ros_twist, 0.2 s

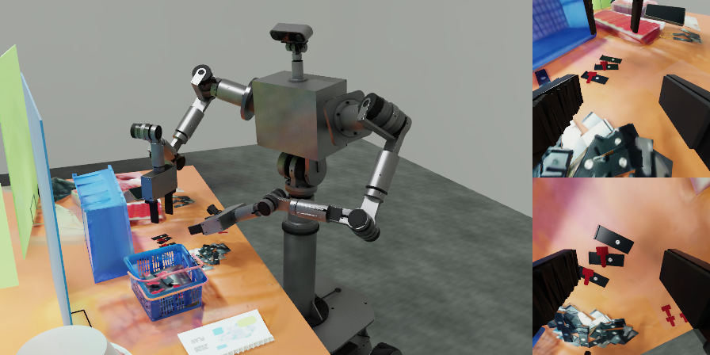R 496 -237 85, 0 0 -100, -95 -30 0, 72. L 458 -72 85, 12 -89 -44, -99 -14 3, 72. Base. Camera 1478 1184 840, -68 -64 -34, -68 73 0

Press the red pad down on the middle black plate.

finished: true
